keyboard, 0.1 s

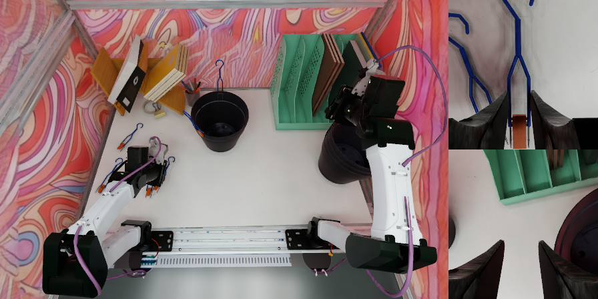R 341 528 450, 5 51 86, 96 20 -18, 36. L -262 806 345, 17 81 56, 96 1 -29, 23. Camera 849, -1 86 50, 100 1 0

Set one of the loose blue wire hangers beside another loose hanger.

R> d7 r2 s4 e1 L> f1 s2 x23
